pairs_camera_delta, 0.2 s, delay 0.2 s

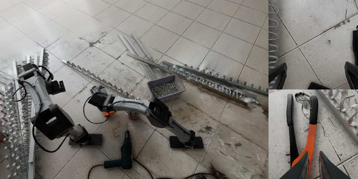R -188 79 925, -23 -7 97, 89 -41 18, 20. L -465 22 820, -9 30 95, 91 -35 20, 98. Camera 911, 0 -50 -87

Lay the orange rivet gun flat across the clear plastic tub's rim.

R: position x=-19 y=-12 z=+2 rotation rx=+4.9 ry=+0.5 rz=+7.0 grip=+2 | L: position x=+0 y=+0 z=+0 rotation rx=+0.0 ry=+0.1 rz=+0.1 grip=+1
